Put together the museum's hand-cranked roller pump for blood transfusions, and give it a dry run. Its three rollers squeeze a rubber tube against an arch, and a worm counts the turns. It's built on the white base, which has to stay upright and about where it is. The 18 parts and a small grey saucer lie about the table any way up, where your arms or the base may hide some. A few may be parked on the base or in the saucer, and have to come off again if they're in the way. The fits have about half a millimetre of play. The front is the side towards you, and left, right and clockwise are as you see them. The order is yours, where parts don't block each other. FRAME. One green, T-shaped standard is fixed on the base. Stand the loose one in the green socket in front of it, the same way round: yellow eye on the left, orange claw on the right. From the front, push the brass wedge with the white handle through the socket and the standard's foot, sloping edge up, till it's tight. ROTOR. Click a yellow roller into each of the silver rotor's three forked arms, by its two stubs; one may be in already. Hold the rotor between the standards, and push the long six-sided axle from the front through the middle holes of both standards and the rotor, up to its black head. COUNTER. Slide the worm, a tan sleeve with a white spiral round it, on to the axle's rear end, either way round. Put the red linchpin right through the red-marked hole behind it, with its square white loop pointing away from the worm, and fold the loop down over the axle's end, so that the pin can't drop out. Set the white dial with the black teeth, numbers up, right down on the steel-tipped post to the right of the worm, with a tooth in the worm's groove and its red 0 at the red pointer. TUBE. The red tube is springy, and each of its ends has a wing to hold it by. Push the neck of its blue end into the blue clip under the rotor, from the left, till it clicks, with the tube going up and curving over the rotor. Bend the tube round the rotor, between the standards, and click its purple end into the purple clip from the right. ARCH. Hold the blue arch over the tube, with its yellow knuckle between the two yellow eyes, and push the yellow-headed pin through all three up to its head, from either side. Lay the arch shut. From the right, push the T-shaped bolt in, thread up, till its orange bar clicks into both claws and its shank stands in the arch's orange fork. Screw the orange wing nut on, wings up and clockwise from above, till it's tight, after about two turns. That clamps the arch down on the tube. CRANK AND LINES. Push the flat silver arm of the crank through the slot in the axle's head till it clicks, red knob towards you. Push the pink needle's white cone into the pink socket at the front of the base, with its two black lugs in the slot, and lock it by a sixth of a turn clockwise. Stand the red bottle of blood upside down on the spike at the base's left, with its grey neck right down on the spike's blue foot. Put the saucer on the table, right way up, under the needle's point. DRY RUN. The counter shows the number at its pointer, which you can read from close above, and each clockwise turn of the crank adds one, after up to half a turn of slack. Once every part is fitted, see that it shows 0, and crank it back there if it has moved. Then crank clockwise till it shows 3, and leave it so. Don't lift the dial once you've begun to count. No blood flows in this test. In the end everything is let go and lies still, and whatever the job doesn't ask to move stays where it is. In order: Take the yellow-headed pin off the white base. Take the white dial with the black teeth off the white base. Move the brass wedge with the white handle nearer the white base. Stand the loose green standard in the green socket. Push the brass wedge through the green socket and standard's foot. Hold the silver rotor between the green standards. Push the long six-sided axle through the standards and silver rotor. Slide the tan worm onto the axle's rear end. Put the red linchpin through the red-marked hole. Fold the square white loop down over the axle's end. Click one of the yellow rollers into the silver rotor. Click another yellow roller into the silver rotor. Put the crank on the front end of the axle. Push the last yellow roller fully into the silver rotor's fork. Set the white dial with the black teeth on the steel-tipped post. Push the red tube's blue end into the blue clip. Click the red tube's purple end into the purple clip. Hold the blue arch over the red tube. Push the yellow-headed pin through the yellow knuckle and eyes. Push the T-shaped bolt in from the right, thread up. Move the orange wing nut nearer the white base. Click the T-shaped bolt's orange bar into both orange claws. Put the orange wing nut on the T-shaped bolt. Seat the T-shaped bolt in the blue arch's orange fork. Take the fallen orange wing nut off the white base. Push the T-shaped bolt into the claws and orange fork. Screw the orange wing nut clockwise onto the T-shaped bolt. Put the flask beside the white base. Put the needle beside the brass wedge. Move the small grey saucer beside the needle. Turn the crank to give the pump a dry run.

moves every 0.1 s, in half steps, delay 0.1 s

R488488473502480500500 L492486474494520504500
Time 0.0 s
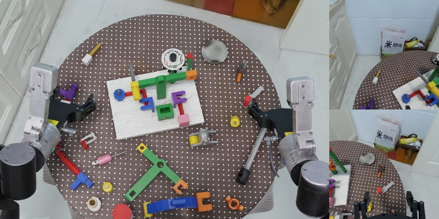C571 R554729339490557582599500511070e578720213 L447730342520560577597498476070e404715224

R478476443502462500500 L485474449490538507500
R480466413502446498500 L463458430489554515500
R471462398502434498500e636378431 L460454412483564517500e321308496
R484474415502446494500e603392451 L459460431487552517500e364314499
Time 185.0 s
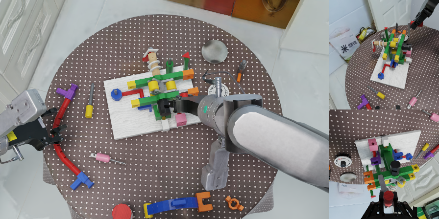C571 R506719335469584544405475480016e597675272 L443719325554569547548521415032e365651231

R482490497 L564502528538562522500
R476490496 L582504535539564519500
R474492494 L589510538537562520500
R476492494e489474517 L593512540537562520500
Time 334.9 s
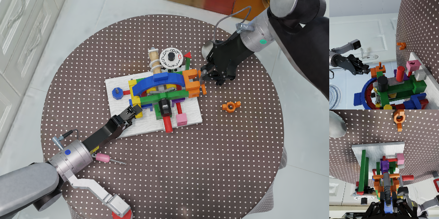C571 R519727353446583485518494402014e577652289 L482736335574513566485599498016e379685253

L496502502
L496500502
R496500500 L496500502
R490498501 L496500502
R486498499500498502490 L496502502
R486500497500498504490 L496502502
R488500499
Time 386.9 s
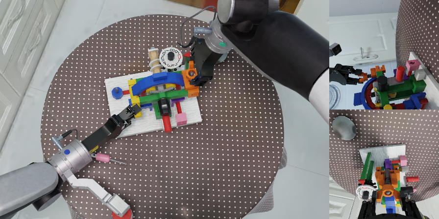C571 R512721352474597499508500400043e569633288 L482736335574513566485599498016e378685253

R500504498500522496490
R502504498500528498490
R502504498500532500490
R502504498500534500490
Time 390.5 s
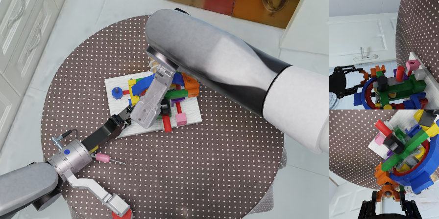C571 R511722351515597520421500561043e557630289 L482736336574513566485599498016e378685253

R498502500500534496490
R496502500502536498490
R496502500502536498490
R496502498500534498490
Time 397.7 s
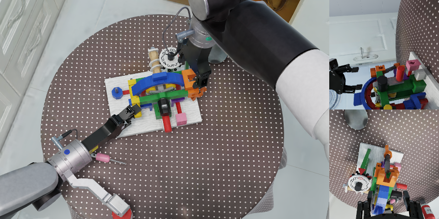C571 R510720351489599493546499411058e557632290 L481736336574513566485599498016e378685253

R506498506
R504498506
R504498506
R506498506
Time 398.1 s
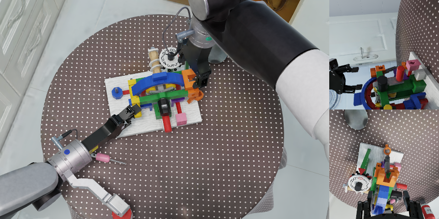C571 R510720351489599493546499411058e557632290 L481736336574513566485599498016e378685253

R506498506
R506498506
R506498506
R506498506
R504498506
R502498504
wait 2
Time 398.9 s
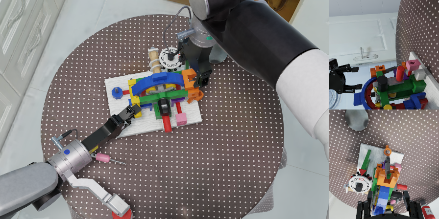C571 R511719351489599493546499411058e557632290 L481736336574513566485599498016e378685253

hold
R518514505497508512474
R537530508492516525474
R549540507488520529482
R543542507490520529495
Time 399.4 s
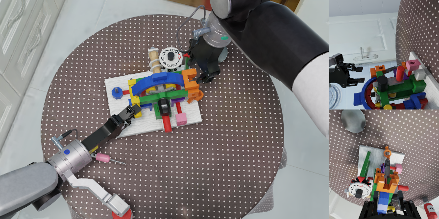C571 R515723352478597491540500408035e563636290 L481736336574513566485599498016e378685253

R534546506490520531500
R528552504490518531500
R520558501490518529500
R512558499490516525500
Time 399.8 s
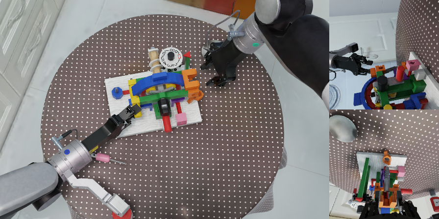C571 R521732354457589489528502404032e572645289 L481736336574513566485599498016e378685253

R506540498493510516500
R498532496495506510500
R492528499497506508500
R490532499496504506500
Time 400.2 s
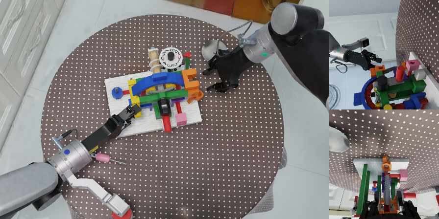C571 R522739354447584489522501402032e575653289 L481736336574513566485599498016e378685253

R490518497
R490514497
R488512497
R486514497
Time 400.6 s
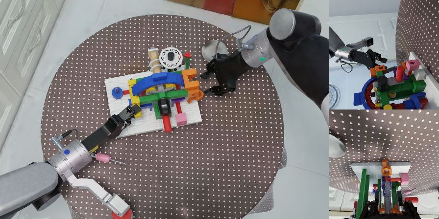C571 R521743353445582489520500402032e574657290 L481736336574513566485599498016e378685253

R488512497
R490512497
R490512499
R492510499
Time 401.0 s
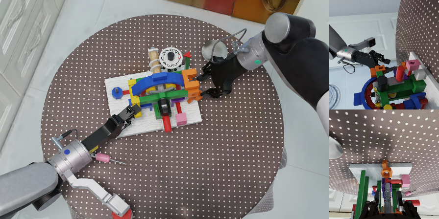C571 R519745353444582488520500402032e573658290 L481736336574513566485599498016e378685253

R494504498
hold
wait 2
R494508498500500500492
R490514499500500500492
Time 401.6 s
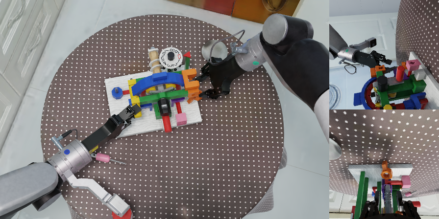C571 R518747353444582488520500402032e572659290 L481736336574513566485599498016e378685253

R490516497500500500494
R494510498
R494510498
R492512497
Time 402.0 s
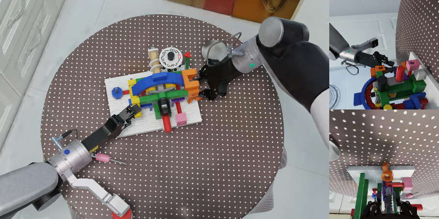C571 R517749353444582489520500402025e571660290 L481736336574513566485599498016e378685253

R492514497
R494512498
R496508498
R498504498
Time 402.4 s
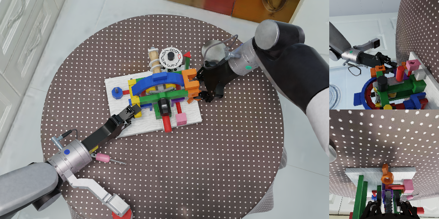C571 R515751352444582489520500402025e570662290 L481736336574513566485599498016e378685253

hold
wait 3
R502502500500500502495
R502502500500500502495
R502500502500502500495
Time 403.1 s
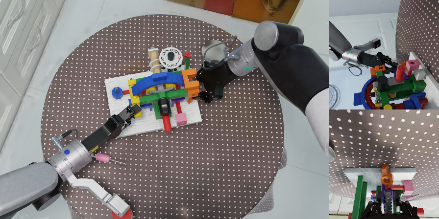C571 R515751352444582489520500402023e570662290 L481736336574513566485599498016e378685253

R500498502500502500495
R500498502500500500495
R500498502500500500495
R500498500500500500495
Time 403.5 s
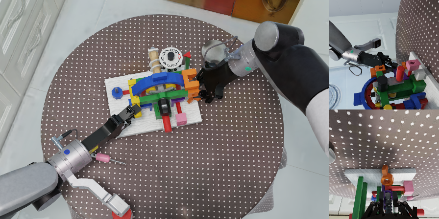C571 R515752352444582489519500402016e570662290 L481736336574513566485599497016e378685253

R498498498500500500495
R498498500500500500495
R498498500500500500495
R498498500500500500495
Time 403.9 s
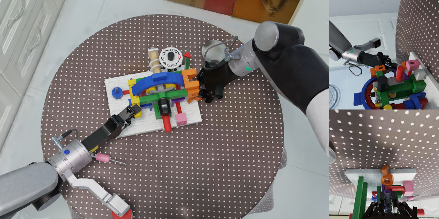C571 R515752352444582489519500402014e570662290 L481736336574513566485599497016e378685253

R498498500500500502508
hold
hold
hold
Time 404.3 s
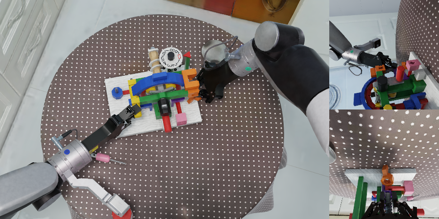C571 R515752352444582489519500402014e570661290 L481736336574513566485599498016e378685253

R504496500501500490500
R510494501503500478500
R512492503504498474500
R510490505506498474500
R510490505506498474500
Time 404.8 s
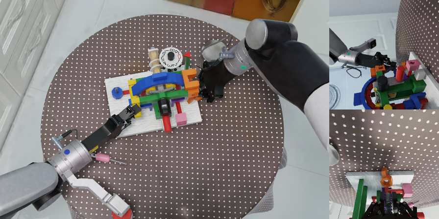C571 R517751352456589491519499402014e569656291 L481736336574513566485599497016e378685253

R510488503506498472500
R510486503506498472500
R508486503506498474500e484478503
R506484506505500482500e492486501
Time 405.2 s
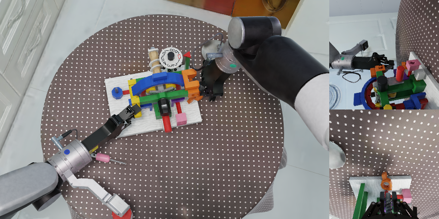C571 R520750353475597494520499402014e566650292 L481736336574513566485599497016e378685253

R504484504503500488500
R504484504503498490500
R504484502501498492500
R506484502
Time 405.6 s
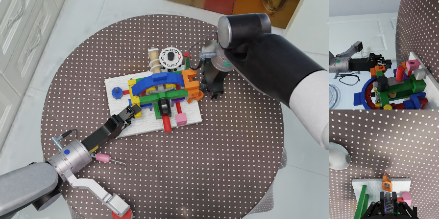C571 R521748353484599496520500402014e565648292 L481736336574513566485599497016e378685253

R510484503502500496500
R510488503
R508486503
R508484503
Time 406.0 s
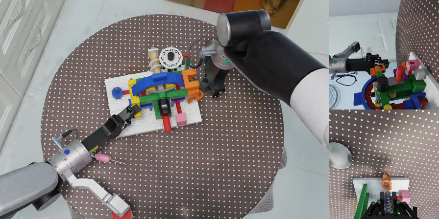C571 R522745354485599497520500402014e565646292 L481736336574513566485599497016e378685253

R510482503
R508486503
R504492504
R502496502
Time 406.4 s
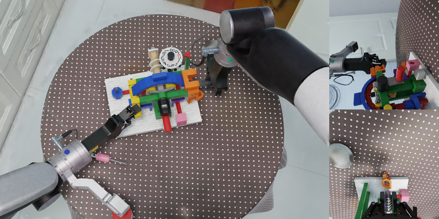C571 R523743354486599497520500402014e565644291 L481736336574513566485599497016e378685253

R502496502
R502496502
R502498502
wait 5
R502492502
R502486502
R504484502
R502488500
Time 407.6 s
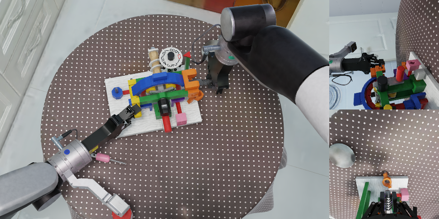C571 R524741354486599497520500402014e566643291 L481736336574513566485599497016e378685253

R500488500
R498486500
R498484500
R498486498
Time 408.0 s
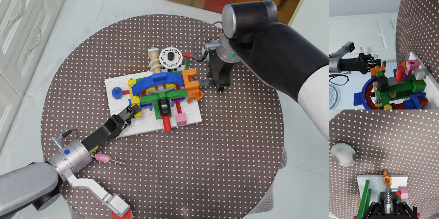C571 R524738354486599497520500402013e566642291 L481736336574513566485599497016e378685253

R496488496
R494488498
R494486498
R494488498
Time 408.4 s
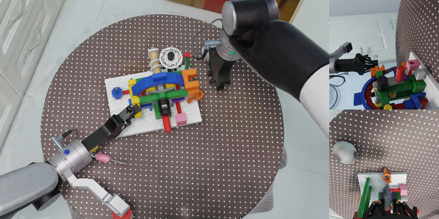C571 R524736354486599497520500402012e566640290 L481736336574513566485599497016e378685253

R492488497
R490490497
R488488497
R490490497
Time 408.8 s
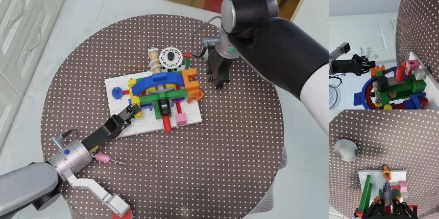C571 R523733354486599497520500402012e566639290 L481736336574513566485599497016e378685253

R488490497
R488490495
R486490495
R488492495
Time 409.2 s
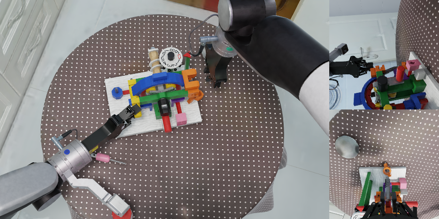C571 R521731354486599497520500402012e566638290 L481736336574513566485599498016e378685253

R486494495
R484492495498500498500
R484492495
R486494499
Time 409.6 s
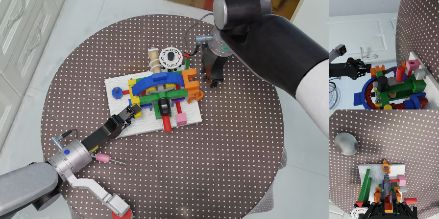C571 R519730353487599497519499402012e564637290 L481736336574513566485599497016e378685253

R488496497
R484494497500500498500
R486496497
R486498495
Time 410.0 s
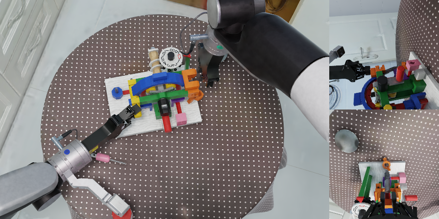C571 R517728353488599497519499402012e563636290 L481736336574513566485599497016e378685253

R486498495
R486498497502500500500
R484498497
R484498495500498498500
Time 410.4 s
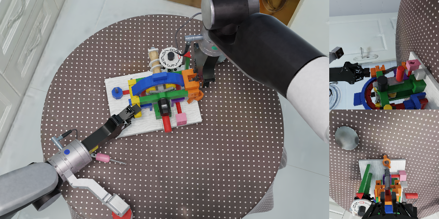C571 R515728353488599497519500402012e562636290 L481736336574513566485599497016e378685253

R486500497
R492500499
hold
R498502498
